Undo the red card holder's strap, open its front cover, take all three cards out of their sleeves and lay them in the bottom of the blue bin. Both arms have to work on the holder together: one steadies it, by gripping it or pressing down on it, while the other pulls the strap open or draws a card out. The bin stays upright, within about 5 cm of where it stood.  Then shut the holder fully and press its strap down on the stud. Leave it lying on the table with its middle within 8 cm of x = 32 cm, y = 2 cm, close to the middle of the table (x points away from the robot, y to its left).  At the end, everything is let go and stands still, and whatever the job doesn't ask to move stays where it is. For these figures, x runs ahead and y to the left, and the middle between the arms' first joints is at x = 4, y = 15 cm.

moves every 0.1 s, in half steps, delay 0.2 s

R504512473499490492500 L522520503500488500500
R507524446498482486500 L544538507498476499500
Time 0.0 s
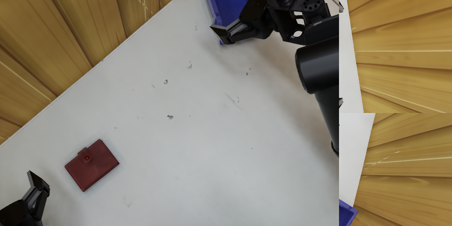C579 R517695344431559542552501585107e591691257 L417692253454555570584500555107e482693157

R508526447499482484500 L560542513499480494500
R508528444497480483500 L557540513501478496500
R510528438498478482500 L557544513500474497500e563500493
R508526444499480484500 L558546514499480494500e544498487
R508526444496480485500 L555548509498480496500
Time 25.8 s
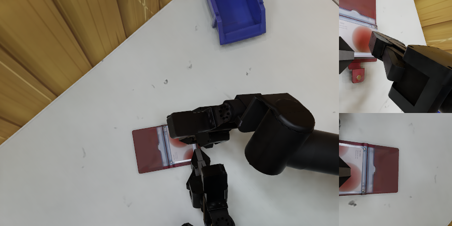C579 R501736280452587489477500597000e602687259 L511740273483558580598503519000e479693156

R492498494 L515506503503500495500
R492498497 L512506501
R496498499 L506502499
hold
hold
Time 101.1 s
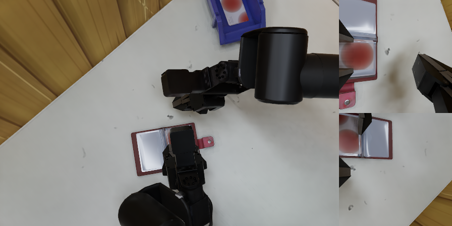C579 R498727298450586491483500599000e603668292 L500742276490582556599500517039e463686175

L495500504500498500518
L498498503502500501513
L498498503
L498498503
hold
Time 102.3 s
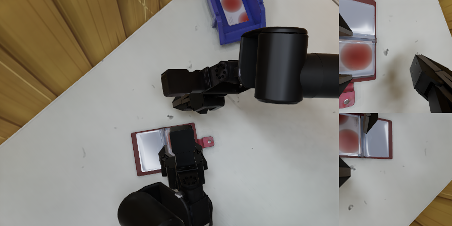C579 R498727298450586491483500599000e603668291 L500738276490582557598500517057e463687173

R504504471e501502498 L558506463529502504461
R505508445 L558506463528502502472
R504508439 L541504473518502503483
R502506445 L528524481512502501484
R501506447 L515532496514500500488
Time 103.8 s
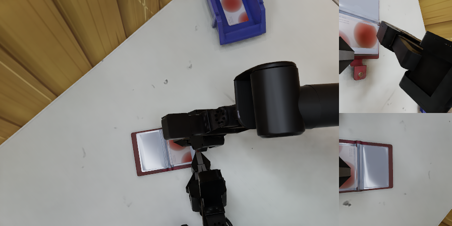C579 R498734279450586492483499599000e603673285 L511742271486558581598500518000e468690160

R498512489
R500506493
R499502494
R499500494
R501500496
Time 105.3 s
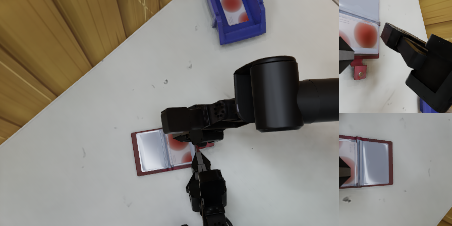C579 R498732285450586491482501598000e603671288 L511742271486558581598500518000e468690160

R501468574
R501482547 L495482507488498499523
R502494518 L492464511477498498523
L476460530475498497535
L464484533472498498523
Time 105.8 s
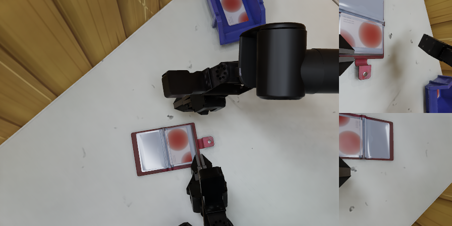C579 R498727298451587491482500598000e603665294 L512740270486566574598500518018e468689164

L457496533470498501530
L459500530472498502521
L471498524484498501513
L484508513
L494520501
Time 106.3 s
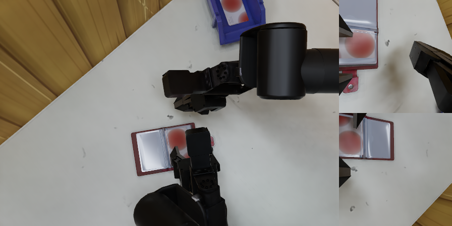C579 R499727298451587491482500598000e603665294 L504739276486582556598504518057e467688176

L498520499
L500518497
L498516499
L498514499
L498510499
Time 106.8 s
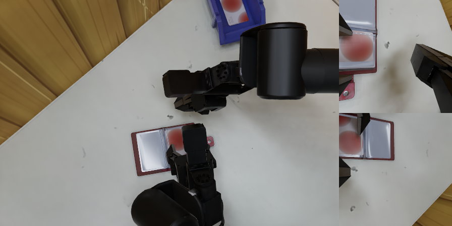C579 R499727298451587491482500598000e603665294 L504743277486582556598504519057e468688177

L500510500
L500512500
L501508498
Re498492506
Re498492506
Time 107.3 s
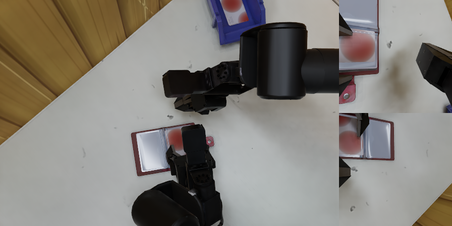C579 R499727298451587491482500598000e603665294 L504746277486582556598504519058e468688177

R499500504 L500504497500500500480
L501502498500500500480
L502504497498500499486e492496504
L503506495498502499492e492496504
L502506494497502500492
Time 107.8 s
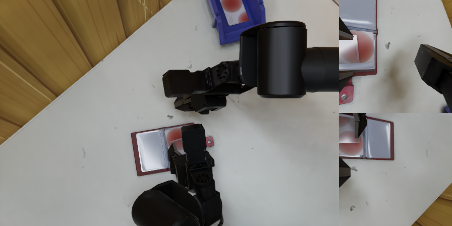C579 R499727298451587491482500598000e603664295 L503745277485581557598504520047e468688177

L502506494497502500492
L502506494
L502506494
L502506494
L502506494
L501506496
L501504496
L502504494
L502506494
L501506496
L501504496
L501504496
L501504496
L501504496
L501504496
L501504496
L501498496
L501492496
L500486497
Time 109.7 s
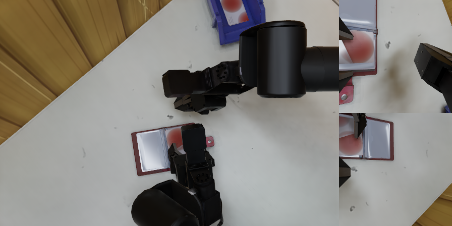C579 R499727298451587491482500598000e603664295 L504745277486582556598504519046e467688178

L494478501
L489476505
L487476508
L484482508
L484486508
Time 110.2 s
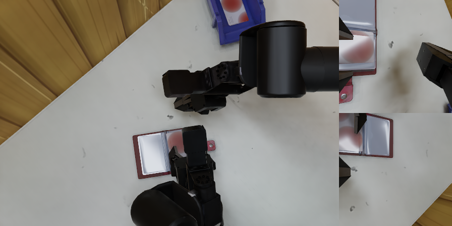C579 R499727298451587491482500598000e603664295 L504743275487583554598504517046e466687177

L485488507
L485490507
L487494508
L489496509
L490494507504498501514
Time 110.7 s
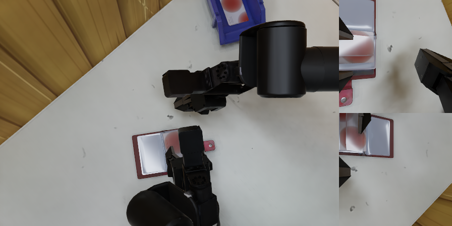C579 R499727298451587491482500598000e603664295 L502743275487583555598504517046e465687177

L488494506503496502512e489494505
L491494506502498501508e491494506
L494492508
L493492507
L497494505
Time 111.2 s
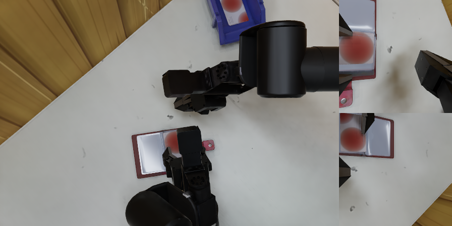C579 R499727298451587491482500598000e603664295 L501743275487582555598504518056e464686177

L499496504
L498494503
L499492502
L502476501
L502460501
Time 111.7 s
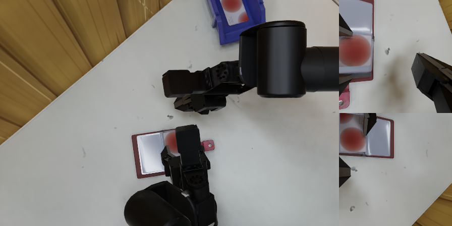C579 R499727298451587491482500598000e603664295 L501742276486582556598504518056e463687176

L520468492517500500478
L542486483533500502478
R504504471 L558508463530504499462
R506508440 L558506463527504500472
R504506439 L537504475517502500483
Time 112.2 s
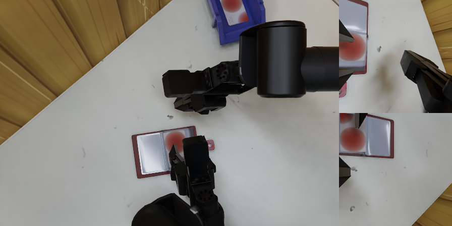C579 R499727297451587492483499599000e603665294 L506736274485570570598502519029e464688170

R502506445 L529524484513502499484
R503506448 L515532496514500500488
R503508443 L516544487509502501495
R503504465 L509526491507502500500
R499510477e497500500 L505512493
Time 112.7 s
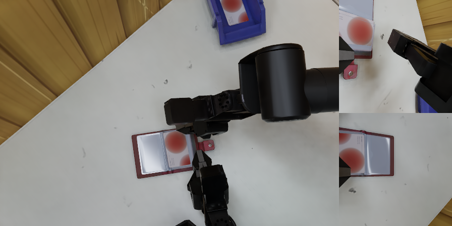C579 R500729283451587492483500598000e604669290 L512740271485558580598500519000e467689162

R496516482e495500504 L501506498
R498520486 L501504498
R496516488
R496512488
R498512489
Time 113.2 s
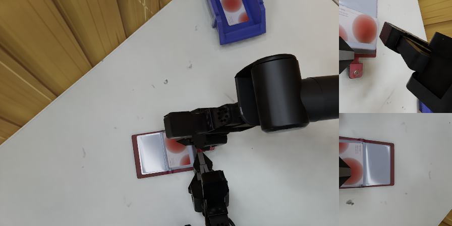C579 R500733279451587491482500598000e604670289 L513742271485557581598500518000e468690161

R498512489
R498512489
R497510490
R497506493
R498502496
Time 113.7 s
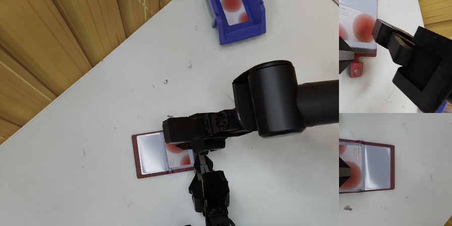C579 R499735277451587491482500598000e603671287 L513742270485557581598500518000e468690161

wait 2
R499516494 L503506495497502500500
R497530493 L505512489497506500500
R499534492 L503514492
R498530496 L497514498
R498522496 L499510502
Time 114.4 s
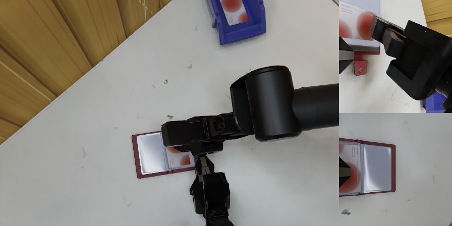C579 R498740277451587491482500598000e602672287 L514744269487558581599500516000e468690161

R500516497 L502510501
R497512498 L501510498
R498512496 L501506498
R496508495 L500506497
R501508496 L500506497
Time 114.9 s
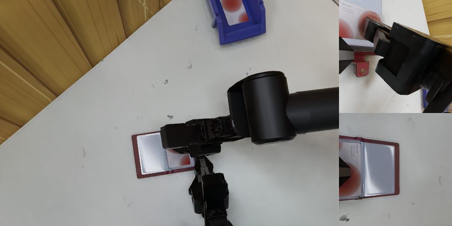C579 R497744276450586491482500598000e602673286 L513745270487557581599500516000e468690161

R501506496 L500506497
R498506496 L500506497
R497500498 L500506497
R497496498 L500506497
L500506497
